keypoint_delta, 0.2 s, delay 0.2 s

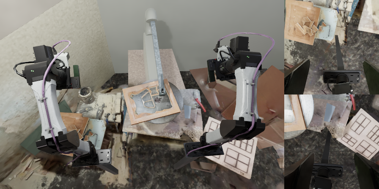R 353 697 472, -8 89 45, 99 2 14, 66. L -344 676 419, -2 87 48, 100 -1 6, 87. Camera 993, -1 87 49, 100 1 0

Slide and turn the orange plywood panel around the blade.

R471539481454485463438491532
